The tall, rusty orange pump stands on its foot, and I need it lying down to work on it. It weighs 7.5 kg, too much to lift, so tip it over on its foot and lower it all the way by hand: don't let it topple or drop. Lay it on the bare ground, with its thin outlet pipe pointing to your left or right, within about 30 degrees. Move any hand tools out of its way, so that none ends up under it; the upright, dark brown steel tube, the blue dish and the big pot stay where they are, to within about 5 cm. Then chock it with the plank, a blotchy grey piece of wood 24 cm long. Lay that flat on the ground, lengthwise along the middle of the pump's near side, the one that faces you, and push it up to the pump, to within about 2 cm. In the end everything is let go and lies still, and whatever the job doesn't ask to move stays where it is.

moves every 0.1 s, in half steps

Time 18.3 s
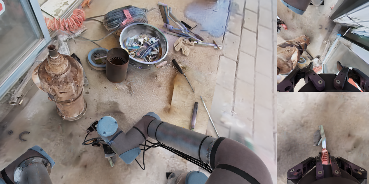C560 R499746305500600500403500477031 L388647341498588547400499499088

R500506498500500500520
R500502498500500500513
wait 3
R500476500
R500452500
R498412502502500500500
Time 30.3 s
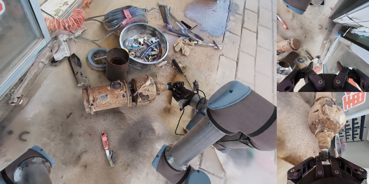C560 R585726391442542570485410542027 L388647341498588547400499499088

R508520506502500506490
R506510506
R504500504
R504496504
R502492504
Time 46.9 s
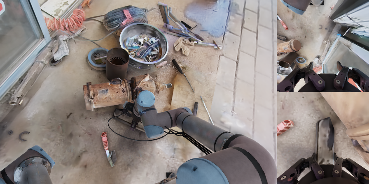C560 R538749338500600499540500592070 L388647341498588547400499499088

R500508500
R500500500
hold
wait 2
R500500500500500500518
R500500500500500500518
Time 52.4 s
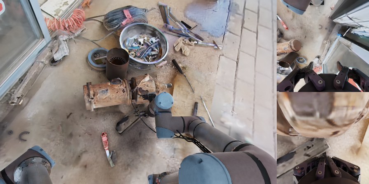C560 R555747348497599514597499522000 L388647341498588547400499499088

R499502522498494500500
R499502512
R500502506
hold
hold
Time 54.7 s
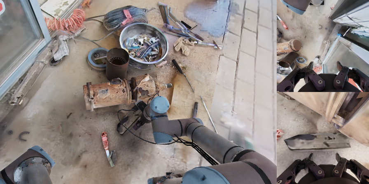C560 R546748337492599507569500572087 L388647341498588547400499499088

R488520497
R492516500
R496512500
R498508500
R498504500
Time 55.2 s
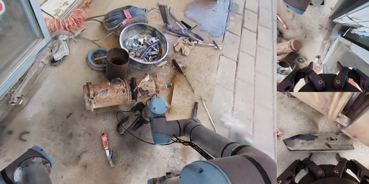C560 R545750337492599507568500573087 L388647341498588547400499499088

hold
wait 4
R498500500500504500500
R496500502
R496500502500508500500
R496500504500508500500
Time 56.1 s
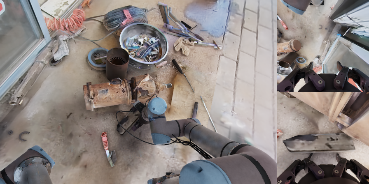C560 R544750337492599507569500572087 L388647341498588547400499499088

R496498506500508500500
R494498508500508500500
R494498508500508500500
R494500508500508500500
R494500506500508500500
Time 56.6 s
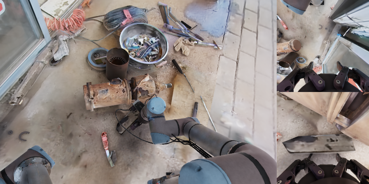C560 R543750338492599507572500569087 L388647341498588547400499499088

R496500506500508500500
R496498508500508500500
R496498508500508500500
R496498508500508498500
R496498508500508498500
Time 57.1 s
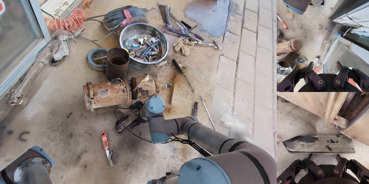C560 R542750339493599508575500566087 L388647341498588547400499499088

R494500506500508500500
R494500508500508500500
R494500508500508500500
R496498508500506500500
R496498508500506500500
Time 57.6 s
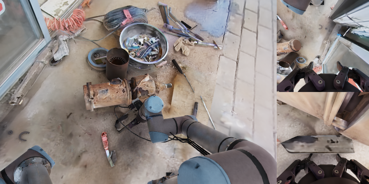C560 R542750339493599508578500563087 L388647341498588547400499499088

R496498506500506500500
R496500506500508500500
R496500506500510500500
R496500506500512500500
R496498508502512500500
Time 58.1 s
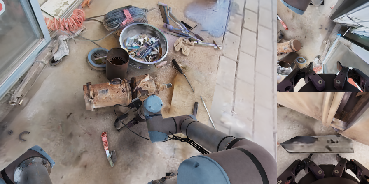C560 R541750340494599508581500559087 L388647341498588547400499499088

R496498508502512500500
R496498508502514500500
R496498508500514500500
R496500508500514500500
R496500508500514500500
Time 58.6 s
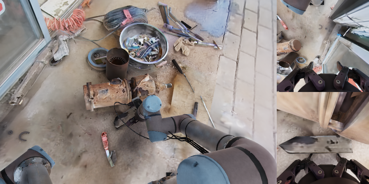C560 R540750341494599509585500553087 L388647341498588547400499499088

R496500508500512500500
R496500508500512500500
R495498510500512500500
R495498510500514500500
R495498510500514500500
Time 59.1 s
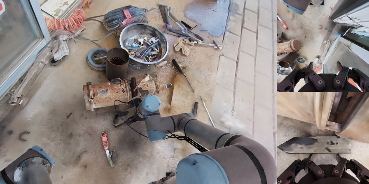C560 R539750342495599509588500547087 L388647341498588547400499499088

R496500508500514500500
R496500508500514500500
R496500508500514498500
R496498508500512498500
R496498508500512500500
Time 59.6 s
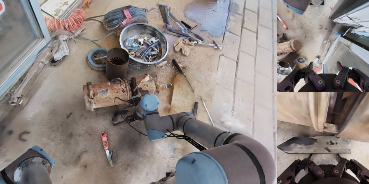C560 R539750343496599509591500541087 L388647341498588547400499499088

R498498508500512500500
R498500508500512500500
R498500508500514500500
R498500508500514500500
R495500510500514500500
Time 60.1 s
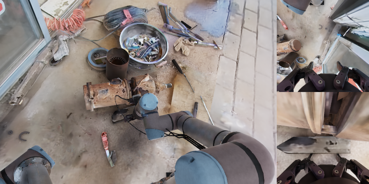C560 R538750343496600509594500534087 L388647341498588547400499499088

R495498510500514500500
R495498510500514500500
R498498508500514500500
R498500508500514500500
R498500508500510500500
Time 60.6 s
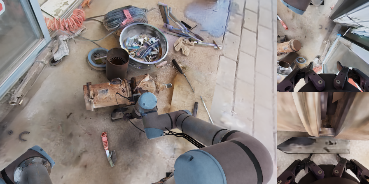C560 R537750344497600509596500527087 L388647341498588547400499499088

R497500510500506500500
R497500510
R497498510
R499498510
R500498508
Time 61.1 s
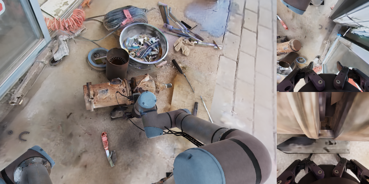C560 R537750346497600510597500525087 L388647341498588547400499499088

R500500508
R500500508
R499500510
R499500510
R499498510
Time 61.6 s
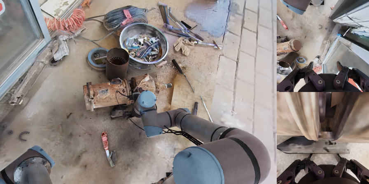C560 R537750346497600509597500525087 L388647341498588547400499499088

R499498510
R499498510
R499500510
R499500510
R499500510
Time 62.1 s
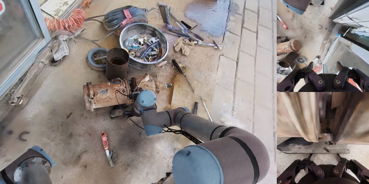C560 R537750347497600509597500525087 L388647341498588547400499499088

R500500500
hold
R500498498
hold
hold
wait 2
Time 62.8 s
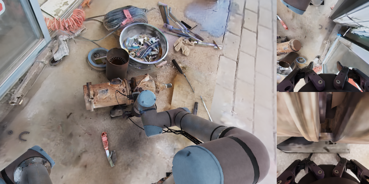C560 R537750347497600509597500525087 L388647341498588547400499499088

hold
R505484484
R510468466
R512430453
R515394445
R515356441
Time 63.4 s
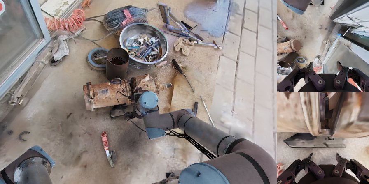C560 R538743342497599510597500525087 L388647341498588547400499499088

R517330439
R515322443
R515324445
R513344451
R512362457
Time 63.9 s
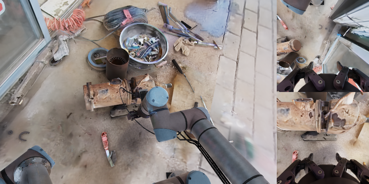C560 R540720335497599510597500525087 L388647341498588547400499499088

R510392464
R507416472
R505444482
R503466490
R500480494
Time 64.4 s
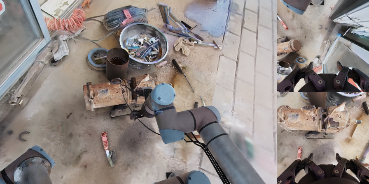C560 R541706330497599510597500526087 L388647341498588547400499499088

R500490498
R500496500
hold
hold
hold
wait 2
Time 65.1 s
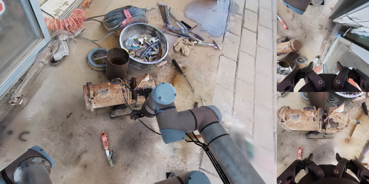C560 R541705330497599510597500526087 L388647341498588547400499499088

hold
hold
hold
hold
hold
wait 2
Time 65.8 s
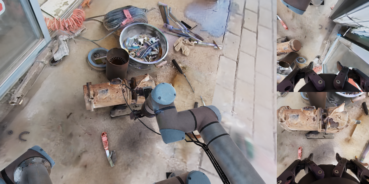C560 R541706330497600510597500525087 L388647341498588547400499499088

R484512503502500500489
R466526508506500502489
R435550515512500503470
R413570521518500505470
R386592528524500505460
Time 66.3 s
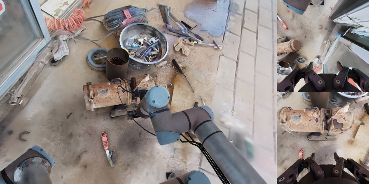C560 R535711332496599514597500525068 L388647341498588547400499499088

R368606533528500507460
R362610533530500508460
R360610531530500508460
R378604530526500507460
R394596529522500505464
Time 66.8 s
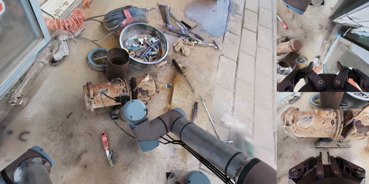C560 R515726337493596528597500525019 L388647341498588547400499499088

R422588528514500505478
R442582529510500503483
R462568528
R477556527
R485538519
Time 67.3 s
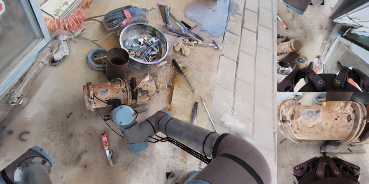C560 R507738341492594533597500525000 L388647341498588547400499499088

R491524514
R496512508
R496506504
R498502502
hold
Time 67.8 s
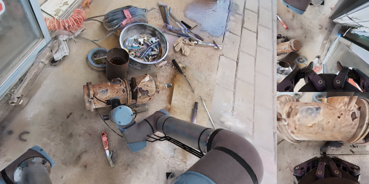C560 R507740343491594533597500525000 L388647341498588547400499499088

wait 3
R500498502
R498498504
R498500504
R498502506
R500504506
R500504506
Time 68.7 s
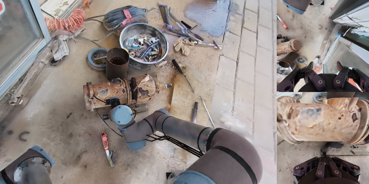C560 R506740343491594533597500525000 L388647341498588547400499499088

R500504506
R500504508
R500504508
R500504508
R500504508
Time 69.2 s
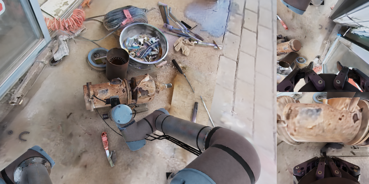C560 R506741344491594533597500525000 L388647341498588547400499499088

R498504508
R498504508
R498506508
R500506508
R500506508
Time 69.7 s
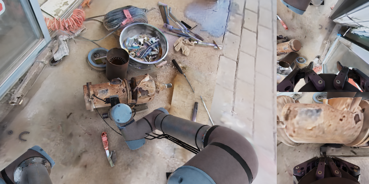C560 R505741345491594533597500525000 L388647341498588547400499499088

R500504506
R500504506
R500504506
R500504508
R500504508
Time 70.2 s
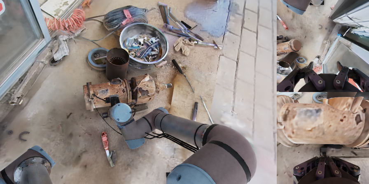C560 R505742346491594533597500525000 L388647341498588547400499499088

R498504508
R500504506
R500504504
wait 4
R505480490
R507458478
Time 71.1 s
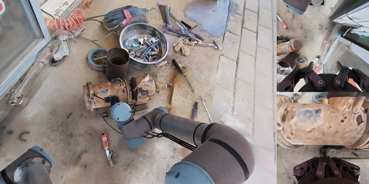C560 R505742347491594533597500525000 L388647341498588547400499499088

R518424459496500498518
R527398443492500498518
R542370428486500495540
R552352417480500495540
R555346415478500495540
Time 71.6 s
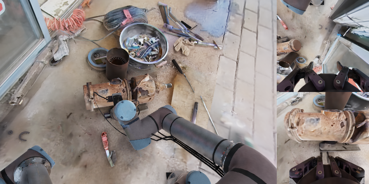C560 R509729340493595529597500525018 L388647341498588547400499499088

R556350417478500495540
R550366425480500495540
R546382432484500495540
R537408448486500497533
R528428457490500497529
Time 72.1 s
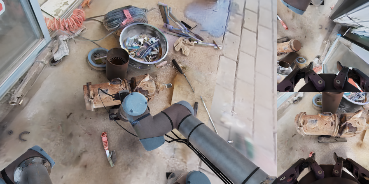C560 R516708329495598519597500525072 L388647341498588547400499499088

R519452473494500500515
R511470483496500500507
R507484490
R502492494
R502496498
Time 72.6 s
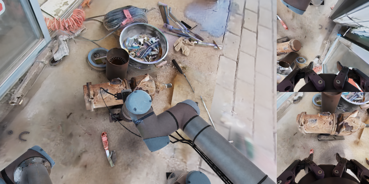C560 R518703326496598517597500526087 L388647341498588547400499499088

hold
hold
hold
hold
hold
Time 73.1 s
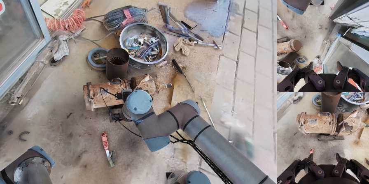C560 R518702326495599517597500525087 L388647341498588547400499499088

hold
hold
hold
hold
hold
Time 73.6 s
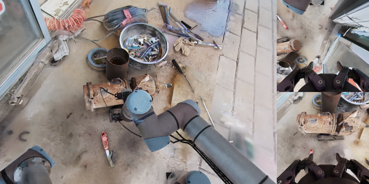C560 R518702326495599517597500525087 L388647341498588547400499499088

hold
hold
hold
hold
hold
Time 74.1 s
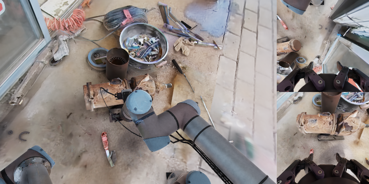C560 R518702326495598517597500525087 L388647341498588547400499499088

done
